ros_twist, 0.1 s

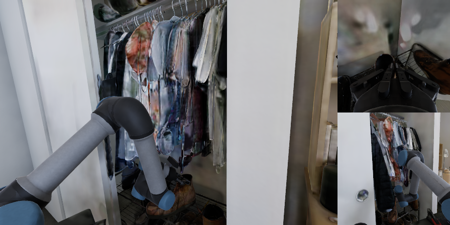R 690 -23 -60, 68 -40 -61, -51 -86 0, 7. Camera -26 -464 496, 79 59 -18, 59 -81 -6

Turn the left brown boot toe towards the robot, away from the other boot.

twist: {linear: {x: 0.038, y: 0.040, z: 0.001}, angular: {x: 0.01, y: -0.02, z: 0.30}}
gripper: {position: 0.000}
